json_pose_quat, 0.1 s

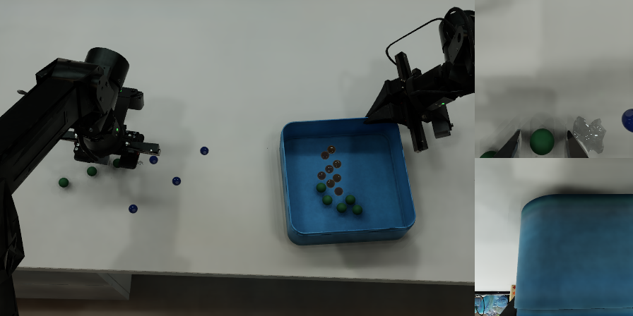R 458 -193 56, -5 66 -75, -100 -7 1, 3. L 395 226 14, -2 0 -100, -17 -99 0, 31. Camera 26 0 872, 40 3 -91, 2 -100 -2
{"right": {"position": [0.458, -0.193, 0.056], "rotation": [0.238, -0.683, 0.639, 0.262], "gripper": 0.003}, "left": {"position": [0.395, 0.226, 0.014], "rotation": [0.001, 0.996, -0.085, -0.008], "gripper": 0.031}}

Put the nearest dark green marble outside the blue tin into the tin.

{"right": {"position": [0.459, -0.193, 0.056], "gripper": 0.000}, "left": {"position": [0.396, 0.226, 0.014], "rotation": [0.000, 0.996, -0.085, -0.007], "gripper": 0.000}}
